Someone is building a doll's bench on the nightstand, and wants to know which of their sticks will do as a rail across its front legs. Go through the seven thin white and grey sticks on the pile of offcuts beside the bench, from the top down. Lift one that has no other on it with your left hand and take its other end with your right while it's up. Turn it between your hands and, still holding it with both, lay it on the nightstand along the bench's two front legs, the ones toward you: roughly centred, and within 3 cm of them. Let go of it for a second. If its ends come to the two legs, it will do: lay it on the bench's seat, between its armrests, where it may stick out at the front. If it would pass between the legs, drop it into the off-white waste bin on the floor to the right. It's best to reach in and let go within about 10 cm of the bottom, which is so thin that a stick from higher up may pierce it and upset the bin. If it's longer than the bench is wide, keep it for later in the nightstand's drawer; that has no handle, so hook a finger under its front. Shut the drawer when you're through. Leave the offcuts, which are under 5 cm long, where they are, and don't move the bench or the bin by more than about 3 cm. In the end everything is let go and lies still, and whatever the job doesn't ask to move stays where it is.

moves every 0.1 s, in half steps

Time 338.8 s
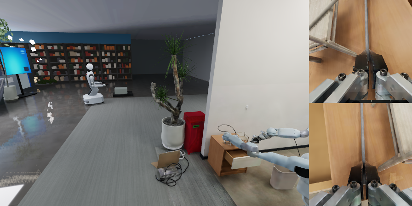C518 R800774664436573524503471596003e909693585 L770774665571559538499555416004e730715549

R499504496 L498506498
R499504496 L500506498
R500504498 L500506498
R500502498 L500506498
R500502498 L498506498
R500502498 L498502498498500500514
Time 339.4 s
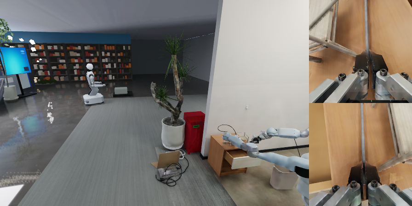C518 R800774664436573524503470595003e909693585 L770773665571559538499555416004e730715549

R500500498 L500498498498500500514
R500498498498500500514 L500496498498500500511
R500498500500500500514 L501498496500502502505
R502494502500500500511
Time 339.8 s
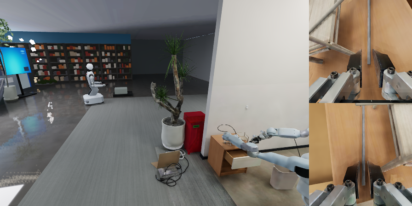C518 R800774663435573523502471596013e909693585 L770772665572559538499555416016e730715549

R502494500
R503496503 L494500499
R503496505 L494500499
R503496507 L494500499
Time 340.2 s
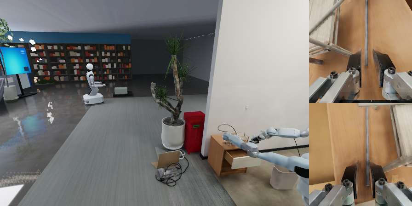C518 R800774663435573523501471596016e909692585 L770772665572559537499555416016e730715549

R503496505 L496500499
R503496507
R503496507
R503496505
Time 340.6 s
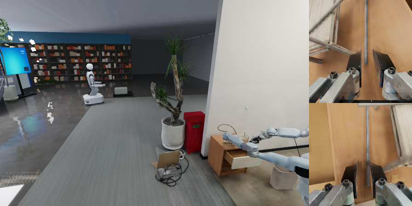C518 R800774663436573523502471596016e909692585 L770772664571559537499555416016e729715549

R503496505
R501496504
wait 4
R501506504 L488476489498498502500
R500514508 L475452476
R499514504 L462446479500494508500
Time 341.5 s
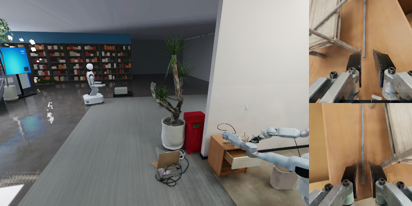C518 R800774665435573524503471596016e909693585 L765768662569562538500553415016e724712545

R498510498 L462458486497490514500
R499510496498500498484 L457474491494488519500
R499510496498500498484 L445486498493486523500
R501508496500500500492 L452494504496488518500
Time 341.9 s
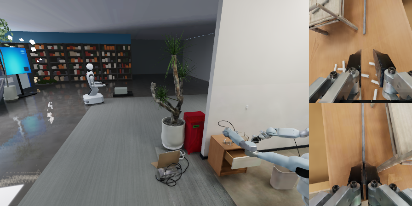C518 R800774665436573524503471596003e909693585 L754764660555573541501548413016e718706540

R500504498 L464496504497490514500
R504494472 L469500503497490512500
R507482448 L468496505497492512500
R495472427495494497498 L468498507497492512500
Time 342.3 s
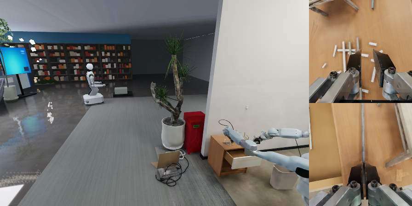C518 R802773659437574523503472596003e913692584 L746765660545579542503546411016e717703539

R483464419490492498498 L467500509495492511500
R466470413484488497498e500486498 L469500510496492509500
R456480409479486493498 L467500511498492510500e507498508
R442504420481486494498 L467502509498492510500
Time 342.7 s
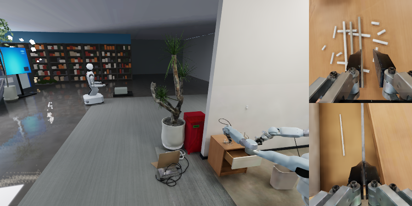C518 R795770641438578508494484599003e912689584 L738766662536583542504544410016e718701541

R438526429483486494498 L476502509498492508500
R442560455485490495498 L476504509498494508500
R446582474487494495498 L473500511498494508500
R452592483489496495498 L476498509498494508500
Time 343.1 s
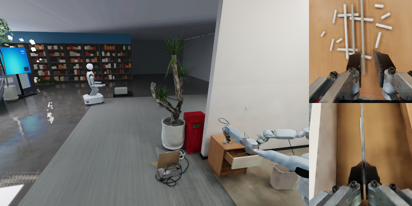C518 R783783631441581496486495599003e899694588 L733767663529586542506542410016e720700542

R454588488491496496498 L480498508499494506500
R459578493495498497498 L482500508497496505496
R466570495496498499498 L482502506497496505500
R478556499e469548499 L486500507499496504500
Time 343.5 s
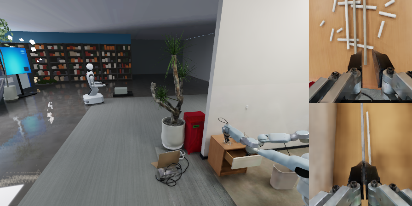C518 R775799629443582491483500599003e888703589 L729767664524588541507541409014e722699544

R484546501e478544499 L487498505501496504500
R485530501 L490498506
R485522501 L494498507500498502500
R493508505 L495498505
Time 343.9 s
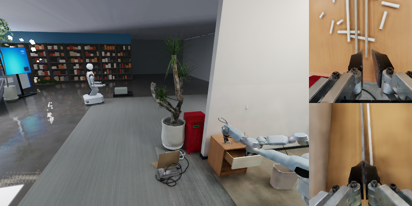C518 R773805629443582490483500599003e885709589 L726768665521589541508540409013e722699545

R495500503 L501498504
R497496503 L502498502
R497496503 L503498503
R497496503 L503498503
R497496503 L503498503
R498496502 L503498503
R498496502
hold
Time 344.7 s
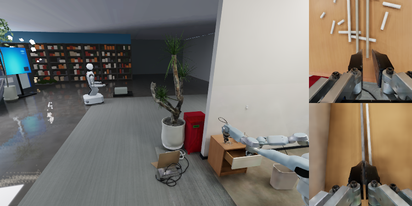C518 R773805629443582491484500599003e884709589 L726767665521589541509540409013e723699545

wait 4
R500500498500500500516 L501516506
R500500498500500500516 L501532513
R500500500500500500513 L502540509
L499536504
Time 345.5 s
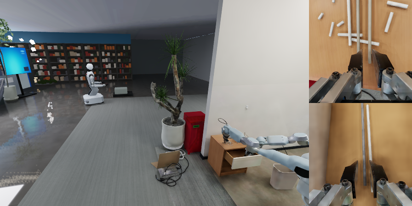C518 R773805629443581491483500599018e884709589 L727771667521588542508541409013e726701547

R512456503 L496522501
R520410502 L498514500
R518406504505498503500 L498508500500500502487
R515430497509496504500e546474496 L500506498500500502487
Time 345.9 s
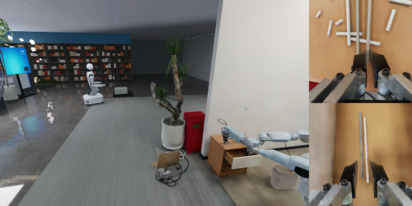C518 R776791630442581493483497599018e891701589 L727773668521588542508541409005e727702548

R519450490509496504500e548482494 L499506496500500500494
R514446491509496506500 L497506497
R516446491511494505500 L497482497
R518446492513494505500 L500458498
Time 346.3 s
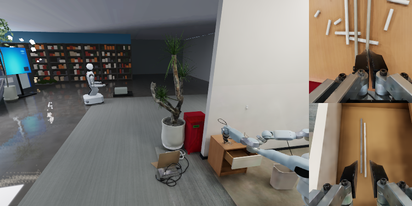C518 R780782629440580496481490598018e899697588 L727773667521589541508541409003e726702548

R518446492513494507500 L504456493504498501498
R518444494513494507500 L505472487508496502498
R515444495515494505500 L509490477508498502498
R515442497515494505500 L515490479508500502498
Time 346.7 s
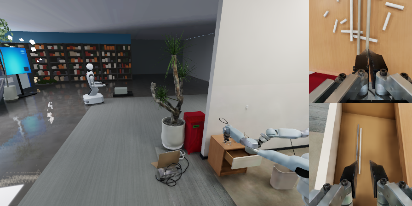C518 R784769629437577503478478595018e909691585 L727767665518587546511545411003e718699540

R507440504515492507500 L515488479508498502498
R503438515517492508500 L513486478508498502498
R495444523517494508500 L513488478508498502498
R488448526517494508500e507498497 L513486480508498502498
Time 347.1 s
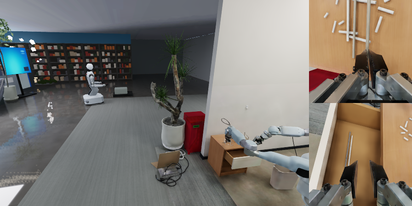C518 R784757633432573509474465590018e912687583 L728765661516585551514549414003e710699532

R480456535515494507500e493504503 L518486475510496502498
R473460541515496507500 L522486474512494503498
R468478542513498505500 L529488471512496503498
R467488538509496504500 L531488470512496503498
